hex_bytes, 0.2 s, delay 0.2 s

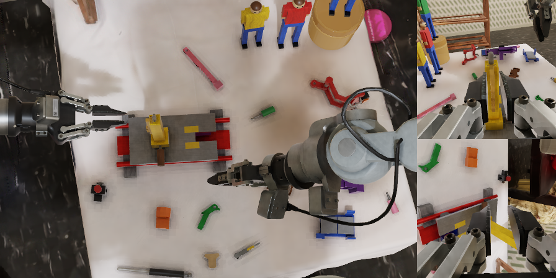R 15 1164 215, -71 70 2, -70 -71 -9, 21. L -155 1148 323, 97 25 5, 5 -1 -100, 13. Camera 1359, 0 97 24, 100 0 0

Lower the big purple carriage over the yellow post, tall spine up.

8137E980C803800817C978017FB801800800800E35
